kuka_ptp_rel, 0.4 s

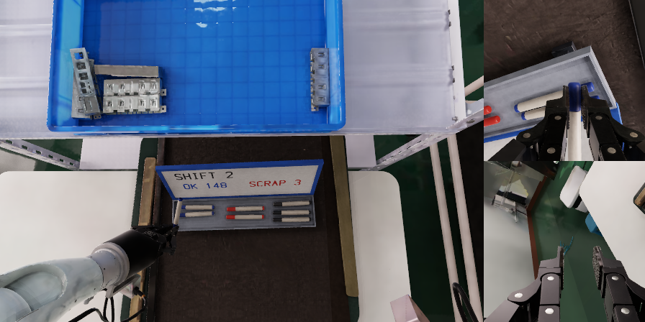R joints 87 -36 -97 53 -14 -90 31, 252 -59 382, -17 94 -29, 46 -18 -87, 23. L joints -78 47 66 -81 115 65 75, 445 231 113, 24 -19 -95, 35 93 -9, 10. Camera 452 25 871, 22 6 -97, 5 -100 -5

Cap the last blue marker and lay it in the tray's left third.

R: PTP_REL {A1 0.01, A2 -0.05, A3 -0.04, A4 -0.06, A5 0.02, A6 -0.04, A7 0.01}
R: GRIP(24.4)
L: PTP_REL {A1 -4.53, A2 8.51, A3 7.03, A4 0.57, A5 8.06, A6 7.63, A7 2.54}
L: GRIP(0.0)
